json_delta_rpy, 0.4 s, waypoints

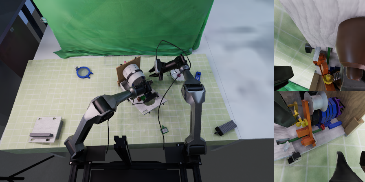R 498 -105 57, 7 75 -65, 98 7 19, 28. L 390 -40 43, 49 7 -87, -51 83 -23, 8. Camera -136 -10 934, 49 0 -87, 1 -100 0

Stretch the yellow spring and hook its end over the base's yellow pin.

{"right": {"position": {"x": 0.0, "y": -0.1, "z": -0.1}, "grip": 0.28}, "left": {"position": {"x": -3.8, "y": 1.7, "z": 9.0}, "rotation": {"roll": 2.9, "pitch": 2.7, "yaw": 2.6}, "grip": 0.01}}
